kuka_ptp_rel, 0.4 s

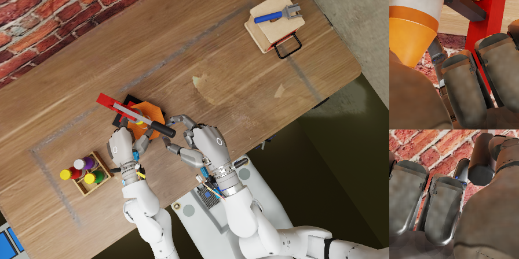R joints -63 5 -46 -137 -62 -61 -2, 520 21 323, 66 60 -45, -65 76 6, 25, tips -65 -144 231, -62 -179 232, -33 -144 134, -12 -146 130, 7 -153 122. L joints 54 13 14 -111 53 21 -24, 613 81 134, 28 -58 -77, 90 43 1, 40, tips -58 139 219, -58 191 221, -24 149 122, -4 151 119, 16 156 110. Camera 450 -7 979, 6 -5 -100, -55 -83 1

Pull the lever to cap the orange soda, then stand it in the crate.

R: PTP_REL {A1 -0.69, A2 -2.70, A3 -0.92, A4 -4.59, A5 -2.50, A6 -2.02, A7 3.07}
R: GRIP(42.6)
R: SET_thumb({thumb_x -3.5, thumb_y 7.2, thumb_z 1.8})
R: SET_index({index_x -2.8, index_y -6.9, index_z 1.5})
L: PTP_REL {A1 5.96, A2 -0.44, A3 2.38, A4 -8.33, A5 3.77, A6 3.58, A7 -0.99}
L: GRIP(27.4)
